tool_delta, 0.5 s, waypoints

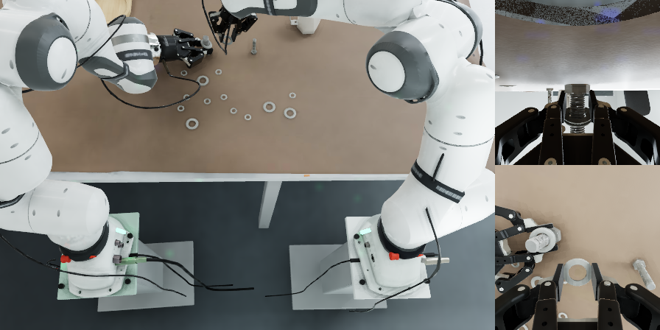R -44 907 766, -23 97 -5, 94 23 25, 35. L -109 965 776, 82 41 38, -42 -1 91, 31. Camera 985, 1 93 37, 100 -2 0

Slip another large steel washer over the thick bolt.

R527459485514495491465 L506498503501501500469
